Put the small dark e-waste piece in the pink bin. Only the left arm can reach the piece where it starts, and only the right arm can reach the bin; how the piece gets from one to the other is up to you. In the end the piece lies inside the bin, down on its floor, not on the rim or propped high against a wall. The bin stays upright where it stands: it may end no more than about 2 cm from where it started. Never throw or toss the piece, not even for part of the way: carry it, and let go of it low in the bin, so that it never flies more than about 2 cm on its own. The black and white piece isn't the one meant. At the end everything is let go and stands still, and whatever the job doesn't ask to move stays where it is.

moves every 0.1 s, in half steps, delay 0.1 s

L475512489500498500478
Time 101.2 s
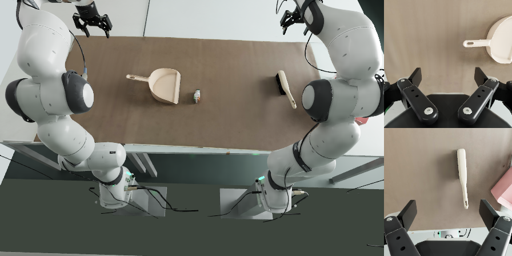C564 R613672452503600498600497491088e606628337 L392679454498600495600501494087e399628340

L449524479500496500478
L440526476502496500479
L426532466502494500494
L421532459504494500500
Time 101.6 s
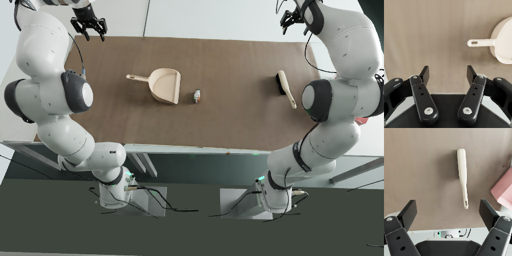C564 R613672452503600498600497491088e606628337 L387682453499600493600501497065e398628339

L419532451504494500500
L415534447506496502500
L414534445506496502500
L414536445506496502500
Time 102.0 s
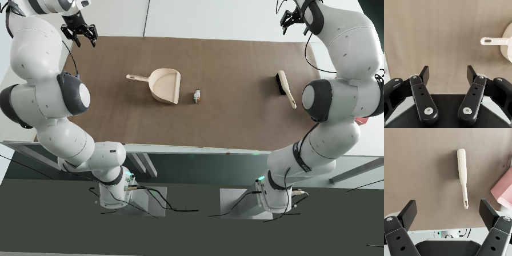C564 R613672452503600498600497491088e606628337 L375687449500600493600500501066e397627336

L415536447504496502500
L413536447504494502500
L413536449504494504500
L413536449504496504500
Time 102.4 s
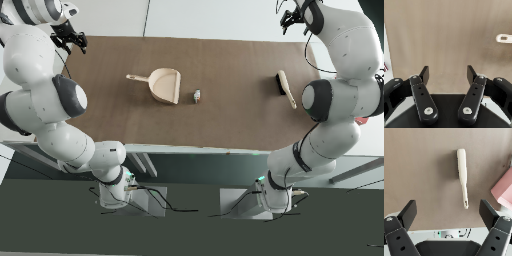C564 R613672452503600498600497491088e606628337 L362692443501600494600499505066e396627332

L413536449504496504500
L413536449504496506500
L413536449504496506500
L413534449504496506500
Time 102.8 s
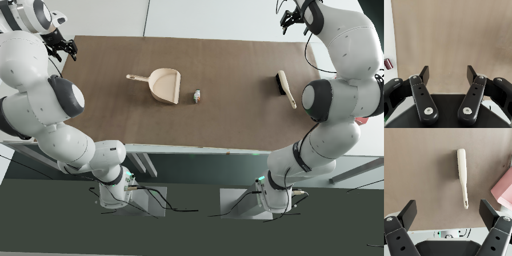C564 R613672452503600498600497491088e606628337 L350698437502600495600499509066e394627330

L413534449504496506500
L413534447504496506500
L413534449502496504500
L413534449502496504500
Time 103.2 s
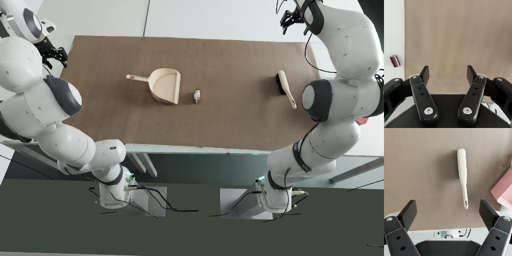C564 R613672452503600498600497491088e606628337 L337704432501600496599499512066e393627329

L413534451502496504500
L411536455502496506500
L409540457502496506500
L407542460500496504500
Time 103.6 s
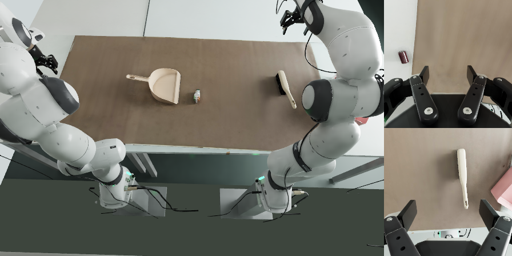C564 R613672452503600498600497491088e606628337 L325709425502600498599499516066e392627328

L407546462500496504500
L408546464500496504500
L410548465500494504500
L412550465500494502500
